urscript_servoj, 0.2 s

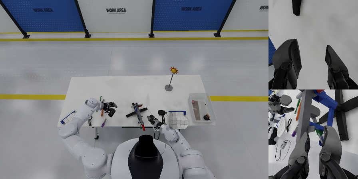R joints -93 -59 67 -119 -21 8 20, 393 -58 174, 70 66 -28, 29 -62 -73, 22. L joints 17 -37 -3 -66 122 -16 48, 508 244 116, 23 -68 -70, -52 52 -68, 40. Camera -94 26 1335, 55 3 -84, 2 -100 -3
servoj([-1.6314, -1.0305, 1.1623, -2.0733, -0.3650, 0.1386, 0.3552]) # right
rq_move(208) # right
servoj([0.2921, -0.6525, -0.0479, -1.1441, 2.1224, -0.2823, 0.8315]) # left
rq_move(170) # left

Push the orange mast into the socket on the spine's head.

servoj([-1.6076, -1.0309, 1.0900, -2.1525, -0.5398, 0.2414, 0.3290]) # right
rq_move(206) # right
servoj([0.2279, -0.6631, 0.0041, -1.1163, 2.2561, -0.2999, 0.8440]) # left
rq_move(169) # left
